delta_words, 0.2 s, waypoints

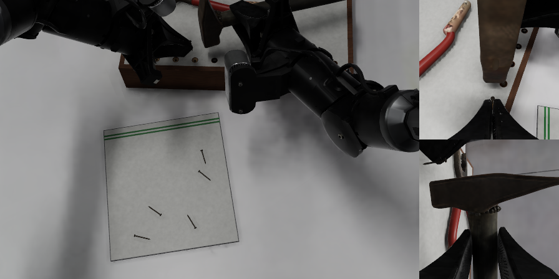R -9 588 466, -56 20 80, 3 -96 26, 21. L -93 619 451, 65 73 20, 29 0 -96, 0. Camera 707, -8 89 45, 100 9 0

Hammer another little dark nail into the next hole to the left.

R down 1 tipaway 0 close 21 L down 10 near 1 tipleft 1 close 1
